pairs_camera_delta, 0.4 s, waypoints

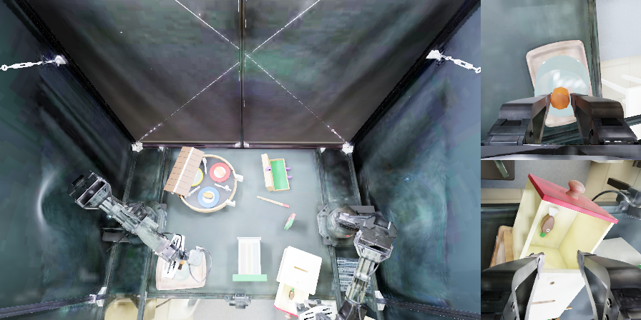R 238 563 966, -35 16 92, -94 -4 -35, 34. L -233 401 976, 12 56 82, -15 82 -55, 22. Camera 1245, 0 -42 -91

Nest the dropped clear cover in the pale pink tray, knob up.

R: position x=-1 y=+2 z=+3 rotation rx=+0.8 ry=-0.1 rz=+0.1 grip=-1 | L: position x=-24 y=+29 z=+10 rotation rx=+9.2 ry=+1.5 rz=+14.5 grip=-14
